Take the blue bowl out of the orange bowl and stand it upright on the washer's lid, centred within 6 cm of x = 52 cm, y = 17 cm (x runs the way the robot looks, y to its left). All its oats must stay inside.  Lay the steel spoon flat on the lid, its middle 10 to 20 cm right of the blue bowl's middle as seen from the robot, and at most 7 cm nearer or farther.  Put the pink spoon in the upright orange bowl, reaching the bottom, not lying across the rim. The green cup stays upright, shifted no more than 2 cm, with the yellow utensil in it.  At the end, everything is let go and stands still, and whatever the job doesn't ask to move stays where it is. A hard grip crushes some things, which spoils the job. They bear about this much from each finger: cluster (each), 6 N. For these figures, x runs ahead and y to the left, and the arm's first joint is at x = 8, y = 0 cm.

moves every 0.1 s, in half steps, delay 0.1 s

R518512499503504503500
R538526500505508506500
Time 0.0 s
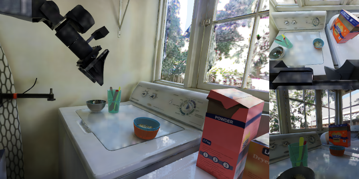C508 R470521386563566540554500416073

R573552503512516513500
R603578502518524519500
R617590505520528522500
R619584510525528521500
R617570514526526516500
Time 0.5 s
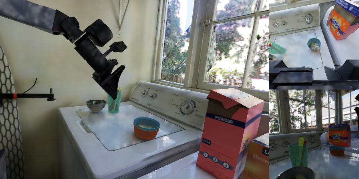C508 R485534384561571535542509410073

R618560515529526514500
R610554515528524512500
R597554513525524512500
R573546511521518511500
R556538510517514509500
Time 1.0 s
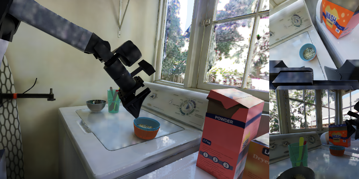C508 R507546385561572534524524406073

R537526507512510508500
R524520505508508506500
R511516503507504504500
R506518500505504506500
R503520500503502506500
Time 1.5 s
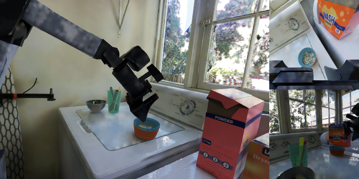C508 R513548386561571536519530407073

R503522497501502507500
R501522499501502507500
R501522499501502507500
R500520497500502506500
R500512497
